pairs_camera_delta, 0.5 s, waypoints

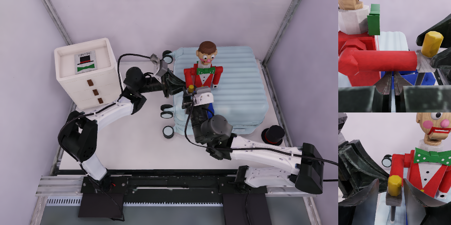R 76 -83 732, -18 -94 29, 98 -18 4, 35. L 71 -104 798, 98 -11 -17, 0 85 -53, 0. Camera 971, -4 -52 -85

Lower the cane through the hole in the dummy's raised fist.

R: position x=+3 y=-2 z=-2 rotation rx=+0.2 ry=+0.1 rz=+0.7 grip=+1
